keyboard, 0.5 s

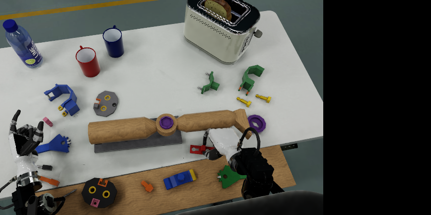R 132 819 284, -71 70 5, 3 -4 100, 16, tips -58 127 175, -66 169 193, -64 126 142, -82 132 131, -102 138 120. L -375 710 337, 33 -58 75, -80 25 55, 92, tips 17 99 181, 14 222 182, 28 136 142, 50 141 136, 71 145 129. Camera 867, 0 89 46, 100 0 0

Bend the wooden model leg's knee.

R> a1 f12 s2 x16
